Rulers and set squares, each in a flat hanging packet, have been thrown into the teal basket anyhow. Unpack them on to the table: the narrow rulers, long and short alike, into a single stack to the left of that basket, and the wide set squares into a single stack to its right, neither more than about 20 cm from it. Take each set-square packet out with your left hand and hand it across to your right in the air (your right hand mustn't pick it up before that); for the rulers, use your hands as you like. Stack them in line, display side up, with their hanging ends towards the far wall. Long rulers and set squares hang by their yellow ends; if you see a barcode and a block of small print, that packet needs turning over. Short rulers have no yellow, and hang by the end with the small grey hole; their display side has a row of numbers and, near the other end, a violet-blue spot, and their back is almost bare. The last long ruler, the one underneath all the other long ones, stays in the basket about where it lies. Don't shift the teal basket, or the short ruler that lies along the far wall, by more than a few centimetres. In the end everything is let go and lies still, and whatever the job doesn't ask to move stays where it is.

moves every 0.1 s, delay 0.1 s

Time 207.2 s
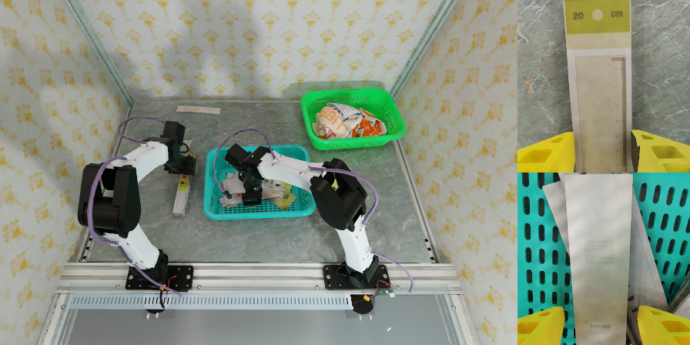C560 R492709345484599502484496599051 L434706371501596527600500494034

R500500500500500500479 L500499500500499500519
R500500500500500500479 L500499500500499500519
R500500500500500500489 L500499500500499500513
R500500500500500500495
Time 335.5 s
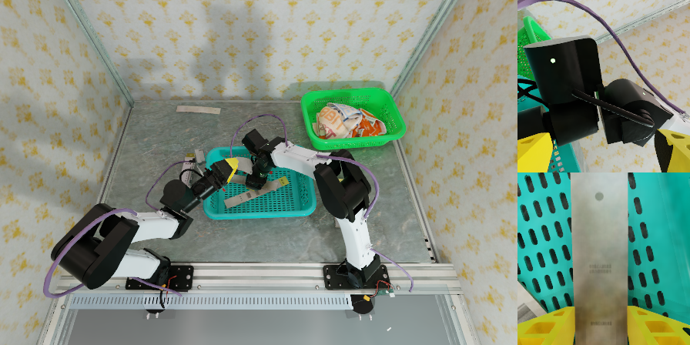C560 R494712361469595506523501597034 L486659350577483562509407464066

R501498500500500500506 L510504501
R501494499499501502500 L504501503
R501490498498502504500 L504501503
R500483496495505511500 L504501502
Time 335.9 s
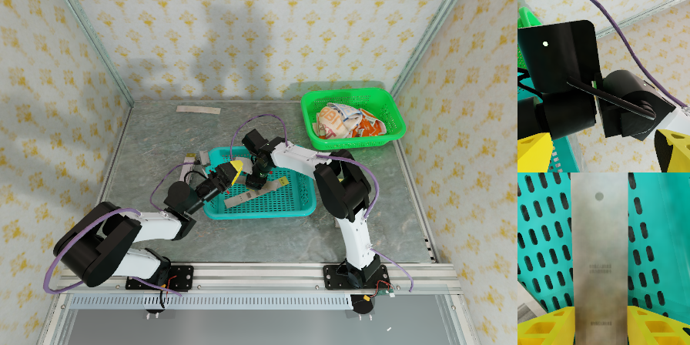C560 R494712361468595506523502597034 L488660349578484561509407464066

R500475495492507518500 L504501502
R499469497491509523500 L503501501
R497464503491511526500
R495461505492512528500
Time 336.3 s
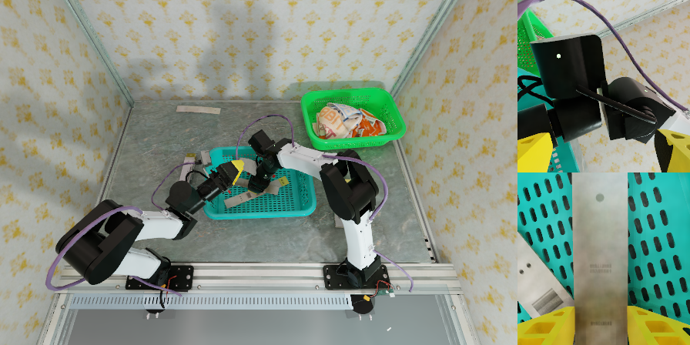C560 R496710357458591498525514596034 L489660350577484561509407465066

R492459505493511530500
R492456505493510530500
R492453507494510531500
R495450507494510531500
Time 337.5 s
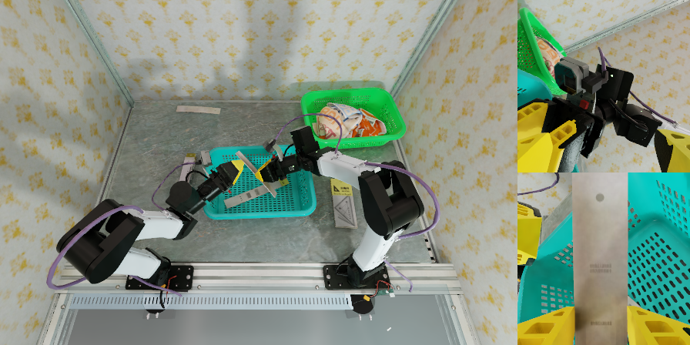C560 R500683355409541494524563574034 L489660350577484561509407465066

R499442514483500522500
R497445516482500520500
R495448519482501519500
R495459518487501514500
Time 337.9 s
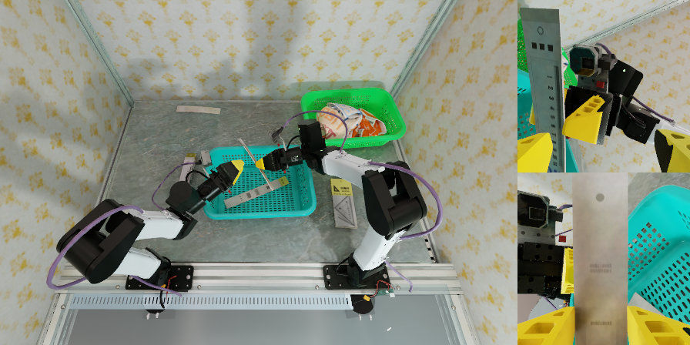C560 R499671357403522491512580559034 L489660350577484561509407465066

R496465518488501512500
R497469518489501511500
R497470518490501510500
R499472517493501509500
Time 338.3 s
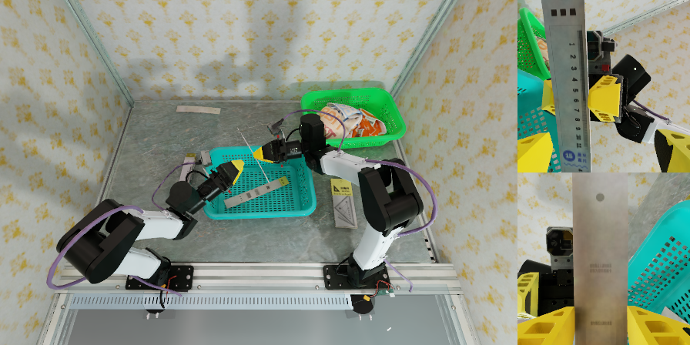C560 R497664360401510489504589545034 L489660350577484561509407465066

R500472515496501508500
R502472513498501508500
R502473513499500508500
R503474512499500507500
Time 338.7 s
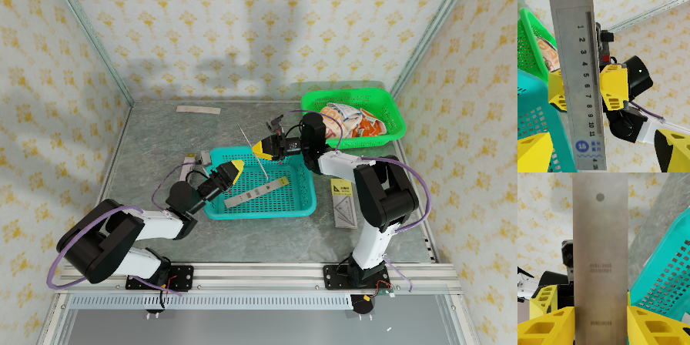C560 R496661361401504488499593536034 L489660350577484561509407465066

R503476512500500507500
R503478511501501506500
R503481511503502505500
R503484510504502504500
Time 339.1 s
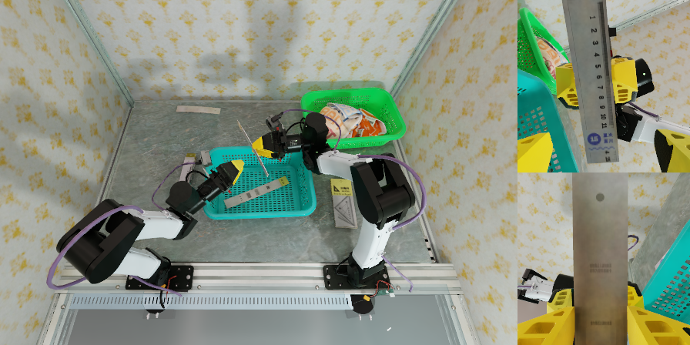C560 R496658362401499486495595531034 L489660350577484561509407465066

R503486510504502503500
R503488511504503503500
R503489511504503503500
R502490510504503502500
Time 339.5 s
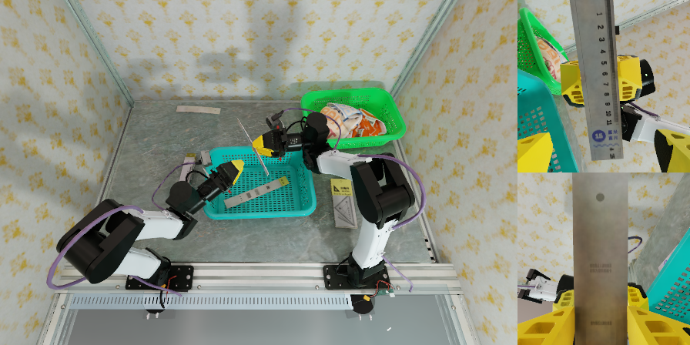C560 R496656363401498486494594532034 L489660350577484561509407465066

R501494506503502501500
R500497503
hold
hold
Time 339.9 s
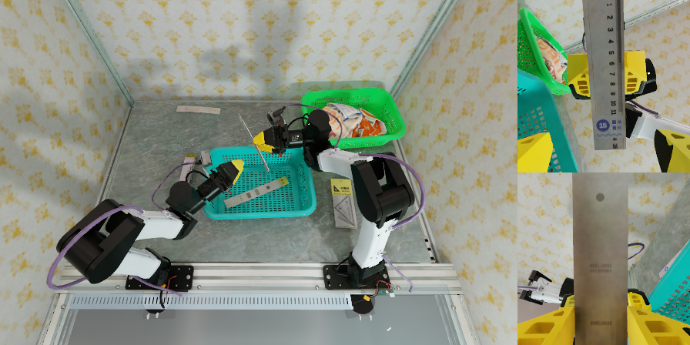C560 R497654364401497487493593535034 L489660350577484561509407465066

hold
L510497508500499499494
L518495514500498499494
L522493517500497498500
L512495513500496499500
L508499512499495499500
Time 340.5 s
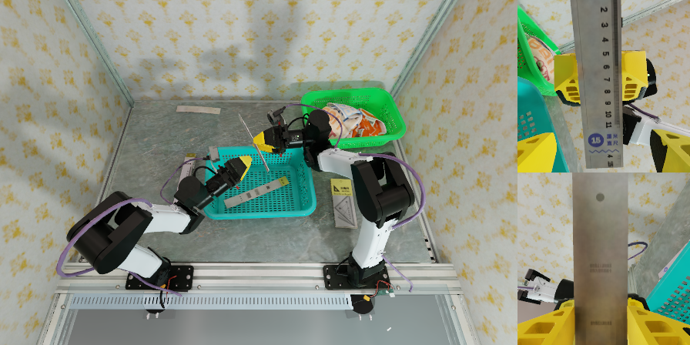C560 R497654364401497487493593536034 L496658353578482560507407464060

L506501512498495500500
L508501513498496500500
L507501511498496500500
L503504509498497501500
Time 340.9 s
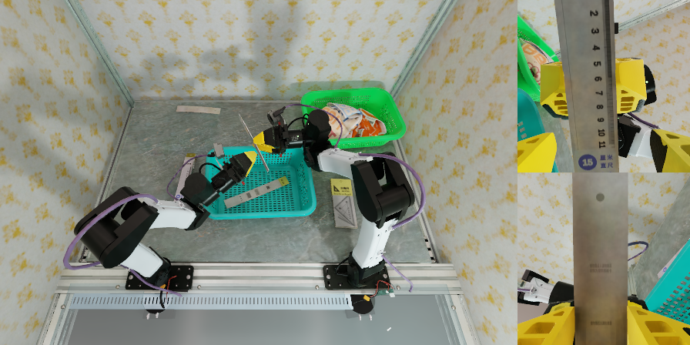C560 R497654364401497487493593535034 L499656356576480562506407463060

L503506508497497502500
L503506508497497502500
L505505509497497502500
L505508508497497502500
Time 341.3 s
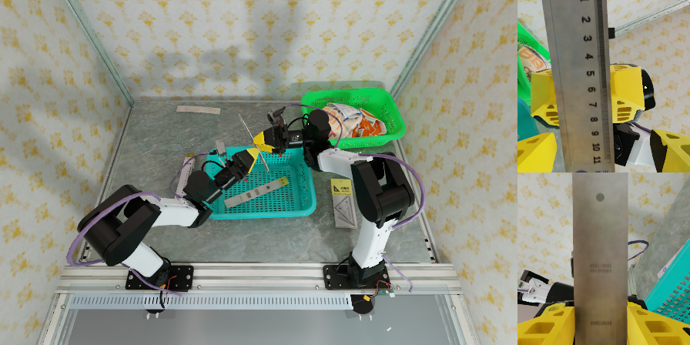C560 R497654365401497488493593535034 L500655357575479563505407463060

L504509507497497502500
L503510507497497502500
L501508505497498502500
L500506505498498502500
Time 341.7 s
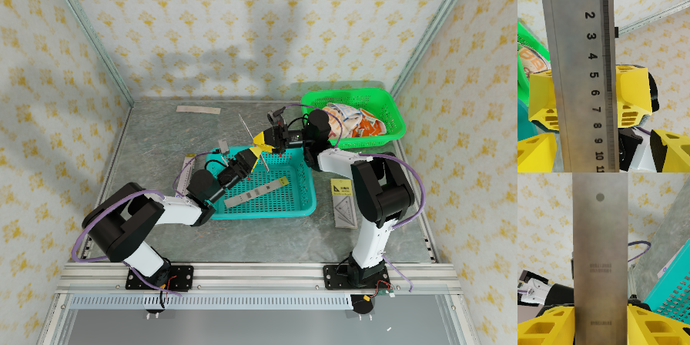C560 R497654365401497488493593535034 L502655358575479563505407463060

L499506504498498502500
L499506503498498502500
L499506503498498502500
L499506503498498502500
L499506503498499502500
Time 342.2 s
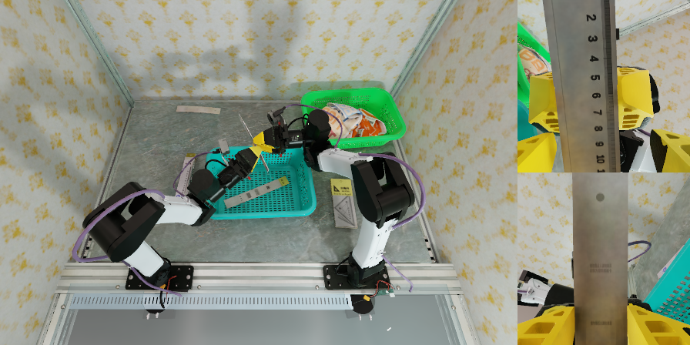C560 R497654365401497488493593535034 L502655359574480564506407464060

L500505502
L500503501
L499502501
hold
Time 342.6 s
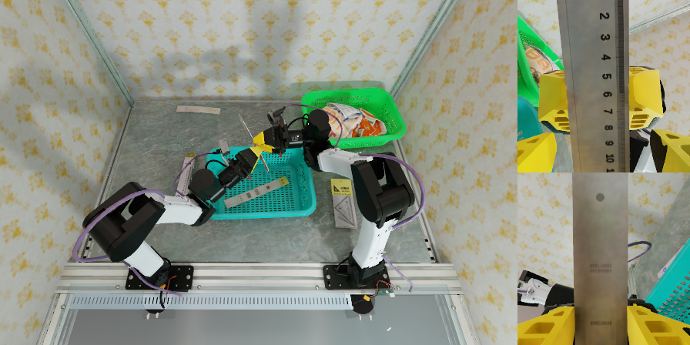C560 R497654365401497488493593535034 L502657359574482565507406465060

hold
hold
L499499501500500500468
L499500500500500500468
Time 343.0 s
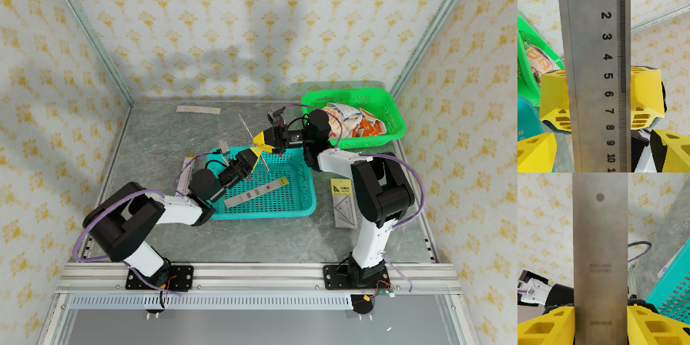C560 R497654365401497488493593535034 L502657359574482565507406465053

L500500500500500500483
L500499500501500500495
L500499500501500500495
L500499500501500500495
L500499500501500500505
hold
R500500500500500500520
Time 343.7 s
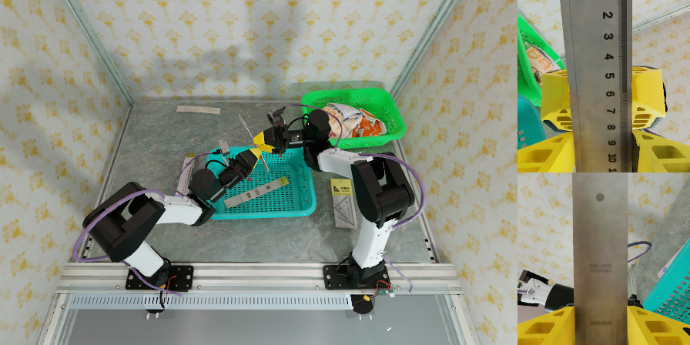C560 R497654365401497488493593535034 L502657359574482565508406466034

R500500500500500501520
R500500500500500500512
hold
hold
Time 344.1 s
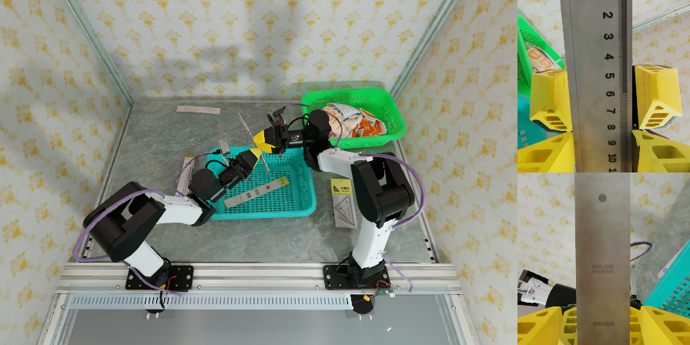C560 R497654365401497488493593535053 L502657359574482565508407465034

L500498500
L500498500
L500498500
R505501501 L496499497499500502500
R511501501 L491499495498500505500
R521501502 L486502493494501512500
R529502501 L480504490491502519500
R532502497 L478513490488503525500
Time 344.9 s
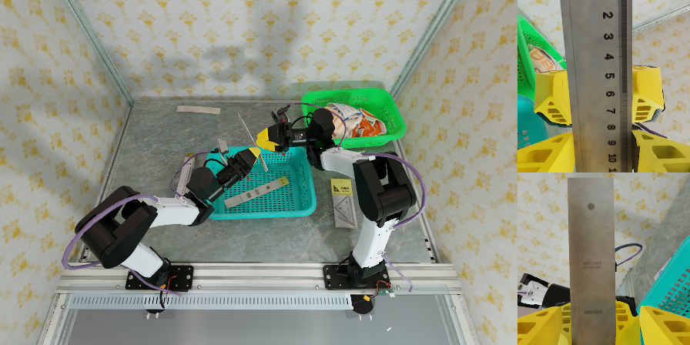C560 R501654367400497491494593535053 L500655359574485566512407466034

R531501494500496500500 L481526490485504529500
R525500491501495500540 L484535491482505531500
R521500490501495500540 L484537491481506532500
R513502490501495500522 L480535489481506531500
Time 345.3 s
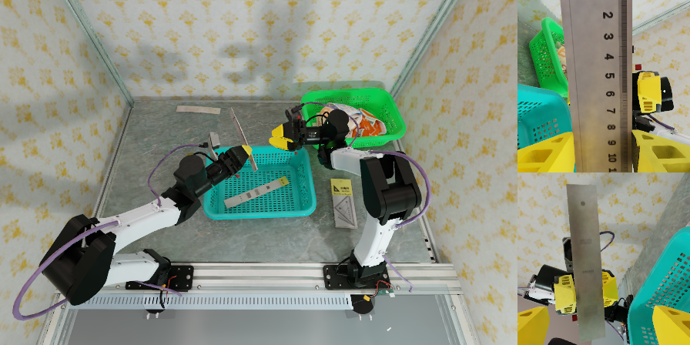C560 R511654369400497492494593535082 L493654358575507566532409473034

R506504491500496500500 L478533487482506531500
R501507492499496499500 L476532485482506530500
R499511494497497499500 L475531484483506530500
R499512495496497499500 L473530482483506529500
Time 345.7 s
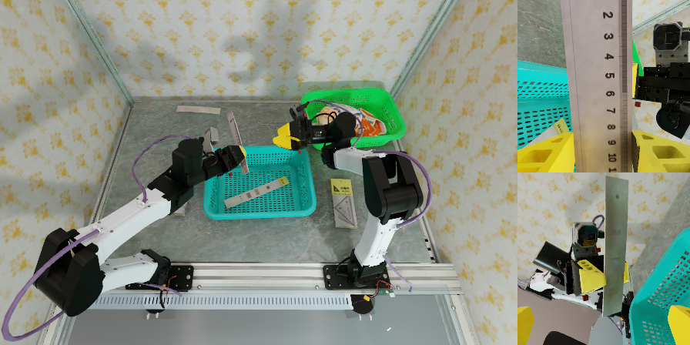C560 R513651368401496490492592538093 L488659359570535562556419483034

R499512496496497499500 L471529482483506529500
R499512497496498499500 L469530482482505529500
R499511499497499499500 L467532483482504529500
R499507500 L464535482481503530500
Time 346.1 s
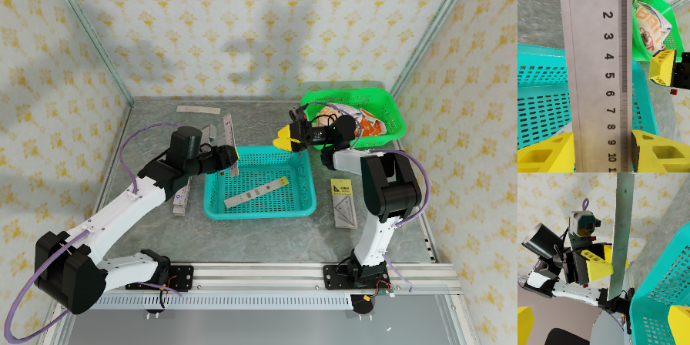C560 R514653367401496488492593536093 L481662358561557555574433488034

R499503501 L461534482482503530500
R499502501 L460531482482502531500
R499502501 L460528481483502531500
L461526480483502531500
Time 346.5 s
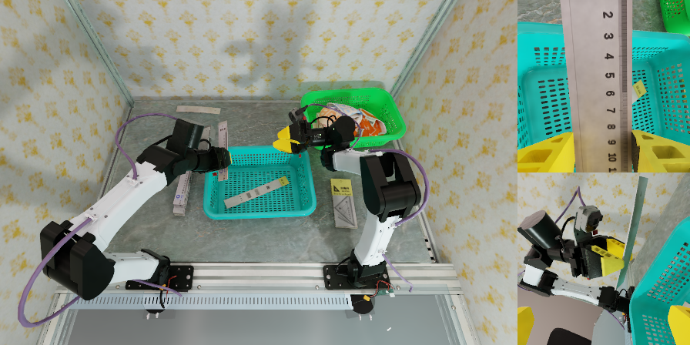C560 R514654366401496488492593535093 L473668357545577545588453492034

L461524480483502530500
L467520481485501523500
L469517481486500521500
L470515481487500519500
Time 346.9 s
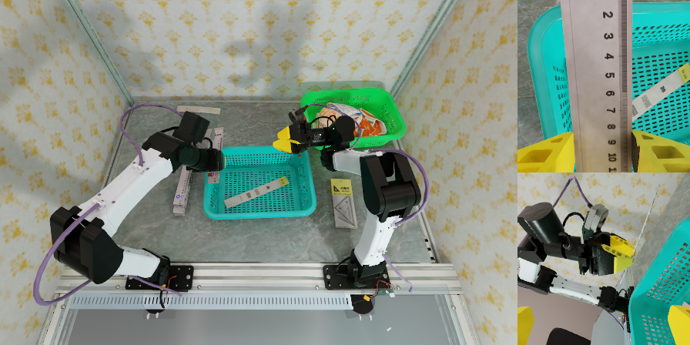C560 R514654367401497488492593536093 L466672356527589536596473493034

L472512483488500518500
L474512483489500517500
L478510483490499513500
L479509483491499512500
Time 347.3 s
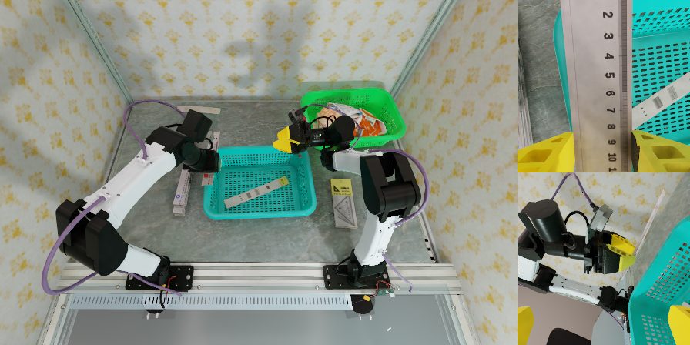C560 R514655367401497488493593535093 L462675356516594531599486493034

L479508484491499512500
L479508485491499513500
L479508485491499513500
L482507484491499511500
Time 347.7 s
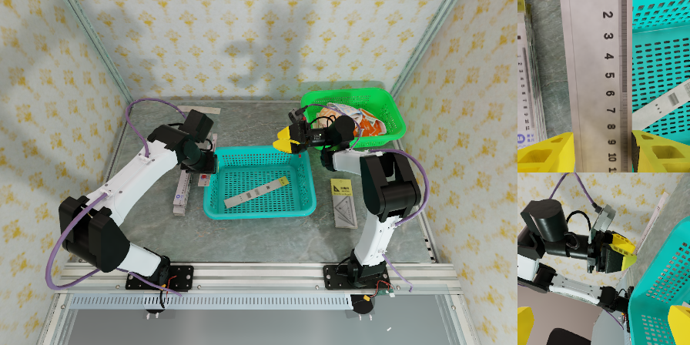C560 R514655367401497488493593535093 L459676355509595529599492493034

L485505484492499508500
L487504484493499506500
L488504485493499506500
L488504485493499506500
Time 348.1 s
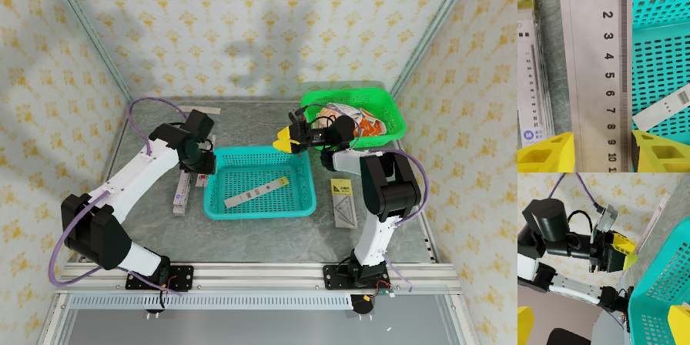C560 R514655367401497488493593535093 L458676355506596527600496493034

L489504485493499505500
L490504487494499505500
L492503489495499503500
L494502492496499502500
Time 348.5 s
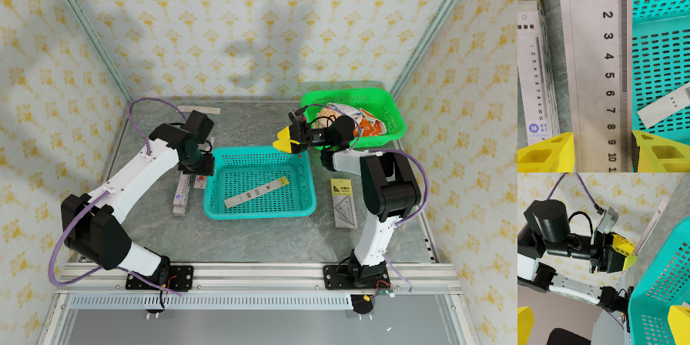C560 R514655367401497488493593535093 L456677353503597525600499494034

L497501495
L498501498
hold
hold
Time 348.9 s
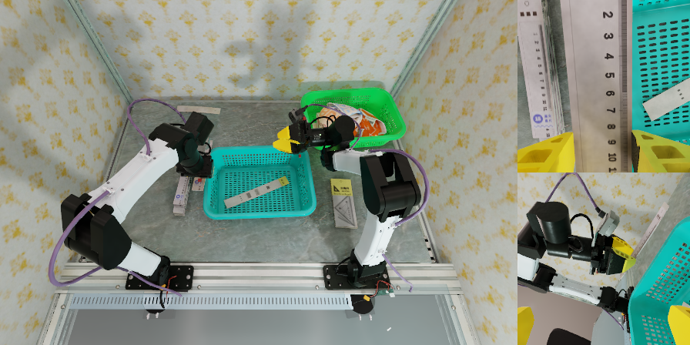C560 R514655367401497488493593535093 L455677351501598522600500494034

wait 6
L486503501
L472505501
L467507499
L469515496501503499500
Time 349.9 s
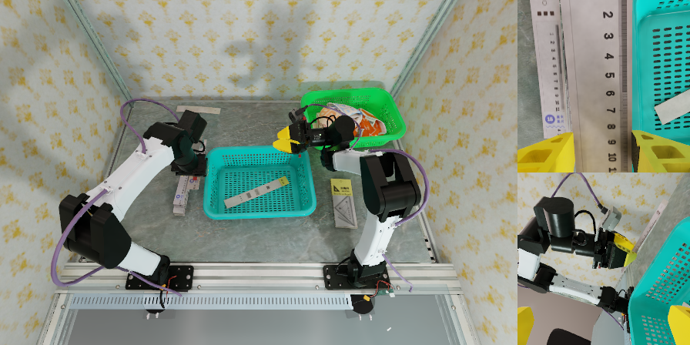C560 R514655367401497488493593535093 L449678352499598520600502498034

L474520498503505498500
L475526501503505497500
L485520504504505497500
L491522507505506496500
